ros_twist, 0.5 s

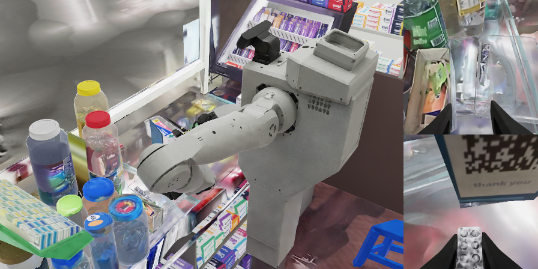R 475 49 42, 31 70 -64, 90 -43 -3, 25. L 300 331 155, 82 0 -58, -1 -100 -2, 39. Camera -562 1294 1275, 48 -67 -56, -81 -58 0

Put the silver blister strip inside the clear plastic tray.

right_twist: {linear: {x: -0.106, y: 0.052, z: 0.037}, angular: {x: 0.17, y: -0.12, z: 0.07}}
right_gripper: {position: 0.021}
left_twist: {linear: {x: 0.000, y: 0.000, z: 0.000}, angular: {x: 0.00, y: 0.00, z: 0.00}}
left_gripper: {position: 0.040}
